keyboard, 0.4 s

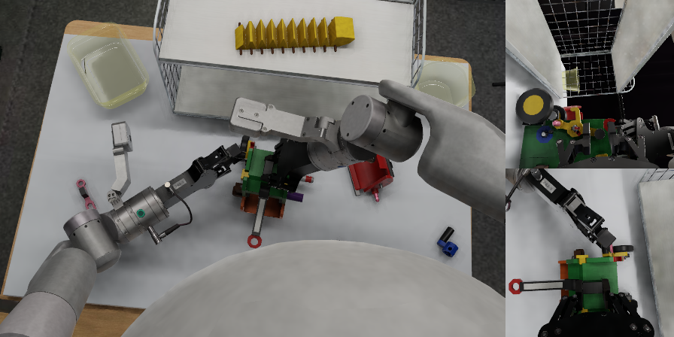R 30 889 299, -49 86 10, 19 -1 98, 24. L -33 916 330, 84 -2 55, -1 -100 -2, 22. Camera 1021, 0 95 32, 100 0 0

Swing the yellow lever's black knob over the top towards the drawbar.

R> x14 L> r1 x8
